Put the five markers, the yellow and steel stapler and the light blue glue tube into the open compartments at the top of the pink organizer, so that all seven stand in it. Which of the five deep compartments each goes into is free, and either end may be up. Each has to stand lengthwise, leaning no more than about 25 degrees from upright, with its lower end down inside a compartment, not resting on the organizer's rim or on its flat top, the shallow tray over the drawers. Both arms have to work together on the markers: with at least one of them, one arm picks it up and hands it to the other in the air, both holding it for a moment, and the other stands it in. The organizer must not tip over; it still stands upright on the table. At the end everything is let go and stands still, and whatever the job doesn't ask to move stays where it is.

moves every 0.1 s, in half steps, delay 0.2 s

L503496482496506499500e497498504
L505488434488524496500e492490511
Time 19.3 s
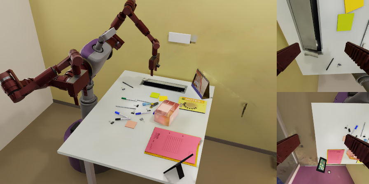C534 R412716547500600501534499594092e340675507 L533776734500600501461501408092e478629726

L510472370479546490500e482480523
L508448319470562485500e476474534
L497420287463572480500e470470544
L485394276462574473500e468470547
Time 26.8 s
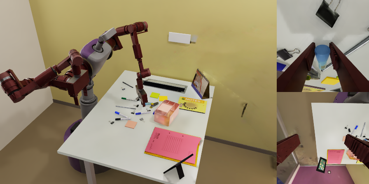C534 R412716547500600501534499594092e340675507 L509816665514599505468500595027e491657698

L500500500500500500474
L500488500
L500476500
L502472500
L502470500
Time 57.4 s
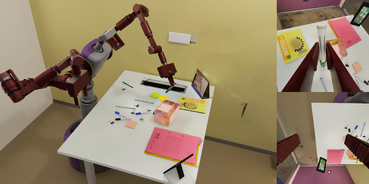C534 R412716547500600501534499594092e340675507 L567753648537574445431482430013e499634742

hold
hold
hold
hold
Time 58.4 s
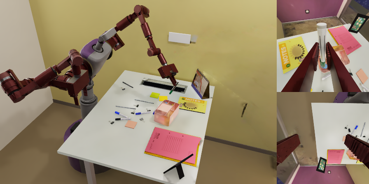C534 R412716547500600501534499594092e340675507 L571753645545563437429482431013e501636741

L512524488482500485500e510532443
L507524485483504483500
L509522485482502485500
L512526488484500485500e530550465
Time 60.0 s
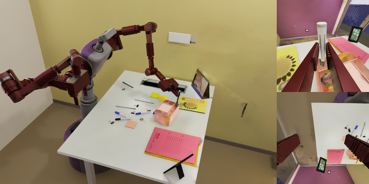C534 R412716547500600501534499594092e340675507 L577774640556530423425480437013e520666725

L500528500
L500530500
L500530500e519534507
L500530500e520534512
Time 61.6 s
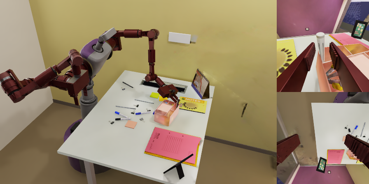C534 R412716547500600501534499594092e340675507 L577788640557530423425481437028e526679725

L506472503
L505472505
L503472505
L504472503e502480525
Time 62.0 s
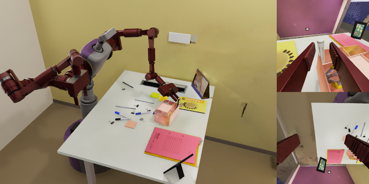C534 R412716547500600501534499594092e340675507 L577785640557530423425481437028e526676727

L504470503e502480527
L505470505
L505470505
L504472503
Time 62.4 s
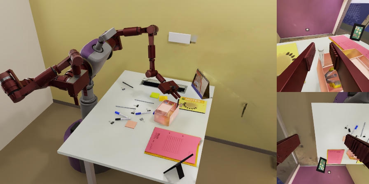C534 R412716547500600501534499594092e340675507 L578779641557530423425481437028e525671730

L499478504503506492500
L493484505506512487500
L488482508509516481500
L484480510510520475500
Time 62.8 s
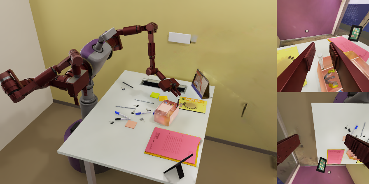C534 R412716547500600501534499594092e340675507 L578774641555529422422484439028e524667732

L484478510512522476500
L484480510512522476500
L484478510513522474500
L484480510512522476500
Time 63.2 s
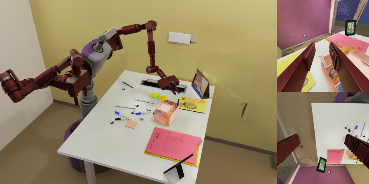C534 R412716547500600501534499594092e340675507 L575770643548527417413503451028e522664733

L484478510512522476500
L484478510513522474500
L484478510513522474500
L484478510512522476500
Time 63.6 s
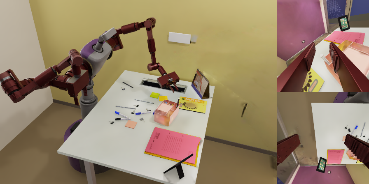C534 R412716547500600501534499594092e340675507 L571765646538527412409526469028e519659733

L482478509512522476500
L482478509513522474500
L491488507507512485500
L498496502e502496511
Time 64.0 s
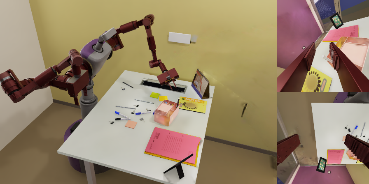C534 R412716547500600501534499594092e340675507 L568761648530529409411543485028e516655733

hold
hold
hold
hold
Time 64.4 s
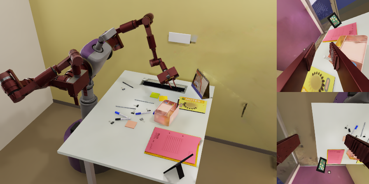C534 R412716547500600501534499594092e340675507 L567760649528529409413548488028e515654734

L498502498500502498500e502500502
L493504495503508494500e502502502
L483510491508514487500e503502505
L474514487512520480500e503502505
L466518486513526474500e505504505
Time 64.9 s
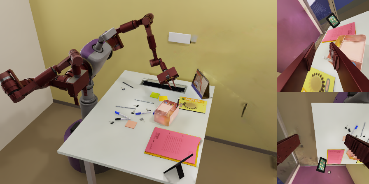C534 R412716547500600501534499594092e340675507 L566760648526530408414551493028e515654734

L462522484514532468500e509506508
L456526484516538464500e509508510
L451530488517542458500e509508510
L451534492516546452500e511510510
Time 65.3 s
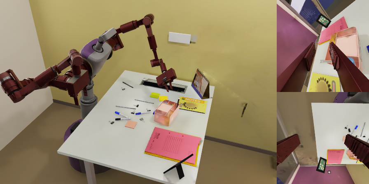C534 R412716547500600501534499594092e340675507 L558765645513536408428568516028e517655735

L450538496515550450500e512512510
L451540502513554445500e512512510
L454540508512558441500e512512512
L459542513510560441500e512512512
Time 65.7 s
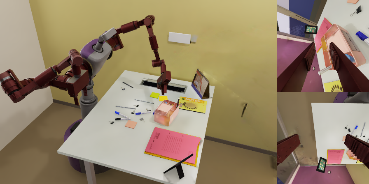C534 R412716547500600501534499594092e340675507 L548772643495545411468584544028e519657738

L464544518508562440500e512514512
L472546524506564438500e512514512
L479546529504564438500e512512512
L486544532502564441500e512512512
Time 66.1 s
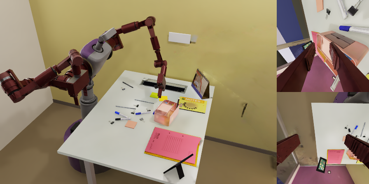C534 R412716547500600501534499594092e340675507 L539782646480558421531581551028e521659740

L494544534501564443500e512514512
L501542533501562445500e510512514
L507538534501560447500e510510512
L513536533500556451500e508510512
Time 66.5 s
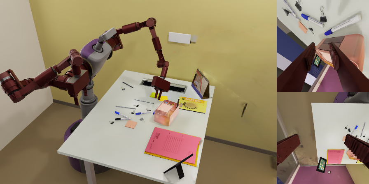C534 R412716547500600501534499594092e340675507 L536791653473570433581554524028e524662742

L517532531499554455500e508510512
L518528527498550461500e509510510
L518524523500542465500e507508509
L517520521501536472500e505506507
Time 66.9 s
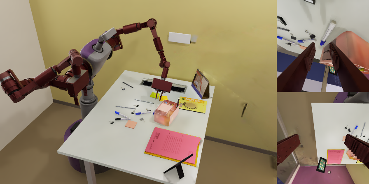C534 R412716547500600501534499594092e340675507 L539798660474579445597521485028e525664745

L515514517500530478500e505506505
L512510510501522484500e503504505
L507506505499512492500e502502502
L504502503e500502500
